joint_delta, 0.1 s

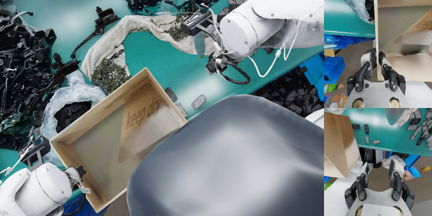R joints 50 -16 -32 -133 18 57 82, 280 -252 299, 7 5 -100, 1 -100 -5, 59. L joints -70 -56 73 -135 -74 29 -23, 282 217 244, 8 -4 -100, -3 -100 4, 4. Camera 179 12 1025, 14 -11 -99, -61 -79 0

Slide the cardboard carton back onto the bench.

R723258304515924501189501 L527479457504463517522496
